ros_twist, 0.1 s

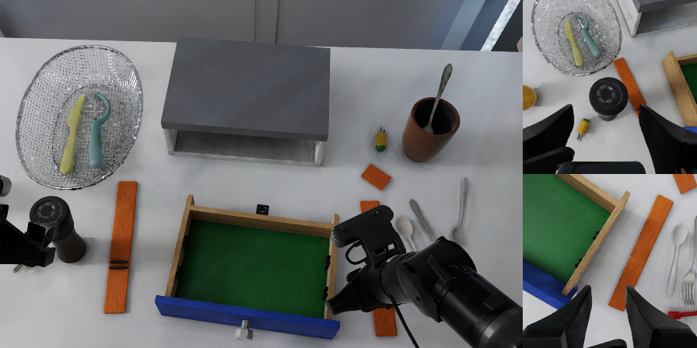R 249 -161 118, 27 8 -96, 44 -90 5, 36. L 297 315 178, 61 -20 -77, -31 -95 0, 71. Camera 5 7 861, 49 -1 -87, 2 -100 3

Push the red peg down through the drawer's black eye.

right_twist: {linear: {x: 0.002, y: -0.051, z: -0.008}, angular: {x: -0.32, y: 0.03, z: 0.67}}
right_gripper: {position: 0.036}
left_twist: {linear: {x: 0.000, y: 0.000, z: 0.000}, angular: {x: 0.00, y: 0.00, z: 0.00}}
left_gripper: {position: 0.072}
